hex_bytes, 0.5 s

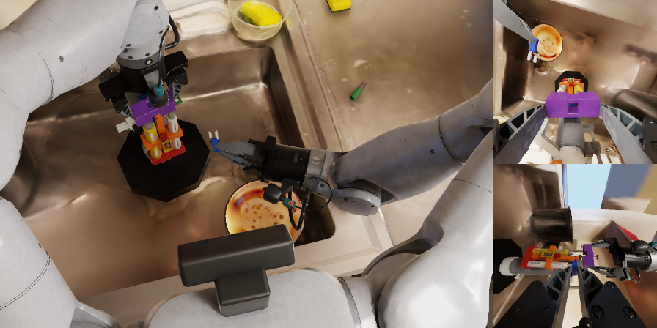R -44 801 420, -97 -3 26, 2 -100 -2, 7. L -165 747 482, -3 100 3, -87 -1 -49, 73. Camera 1115, 0 90 44, 100 0 0

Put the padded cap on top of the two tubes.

800800800800800800FFF7E47DB85D7EF7F881D9C1
